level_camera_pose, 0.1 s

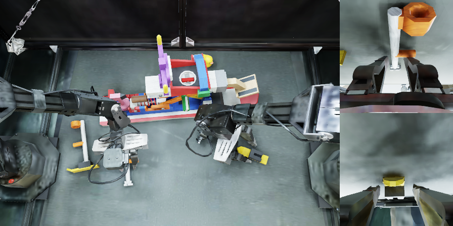R 206 835 181, 66 70 -28, 42 -2 91, 44. L -157 834 139, 8 80 -59, 99 -3 10, 27. Camera 849, -4 94 35, 100 4 0
R552709295566570472542498591044 L461709285508580441599497510027

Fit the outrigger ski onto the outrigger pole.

R551709295566570472541498591045 L461709283507580440600499510028
